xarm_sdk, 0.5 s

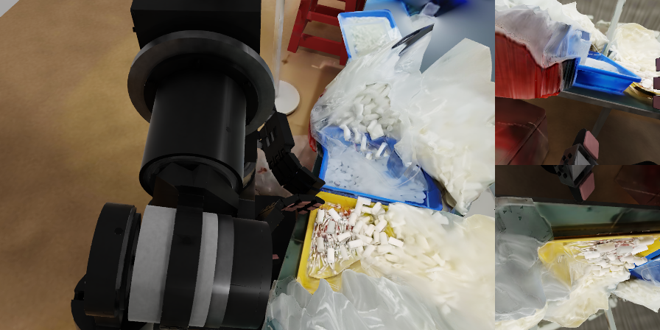R 229 -124 18, 21 39 -90, 90 28 33, 117, tips -37 84 167, 66 208 225, 64 238 202, 64 257 170. L 281 184 6, 4 -49 -87, -71 60 -37, 117, tips -33 -91 165, 50 -215 210, 49 -245 186, 48 -262 153. Base. Camera 128 -630 1154, -2 58 -82, 100 3 0
right.set_servo_cartesian([229.1, -124.4, 18.3, 159.5, -17.2, 113.7])
right.set_gripper_position(850)
right.move_thumb(-36.8, 84.5, 167.3)
right.move_index(66.3, 207.7, 224.5)
right.move_middle(64.3, 238.2, 202.2)
right.move_ring(64.0, 257.4, 170.0)
left.set_servo_cartesian([281.0, 183.6, 5.8, -156.9, -19.2, -137.9])
left.set_gripper_position(817)
left.move_thumb(-33.1, -90.8, 165.1)
left.move_index(50.3, -214.8, 209.5)
left.move_middle(49.1, -244.5, 186.4)
left.move_ring(47.7, -261.8, 153.3)
base.move(0.0, 0.0, 0.0)

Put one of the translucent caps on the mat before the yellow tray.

right.set_servo_cartesian([230.3, -125.5, 34.3, 159.5, -17.2, 113.6])
right.move_thumb(-37.3, 84.5, 166.9)
right.move_middle(64.9, 238.3, 202.3)
right.move_ring(64.5, 257.5, 170.0)
left.set_servo_cartesian([282.2, 184.1, 23.1, -156.9, -19.4, -137.8])
left.set_gripper_position(818)
left.move_thumb(-33.4, -91.0, 164.4)
left.move_middle(49.3, -244.4, 186.3)
left.move_ring(47.8, -262.0, 153.5)
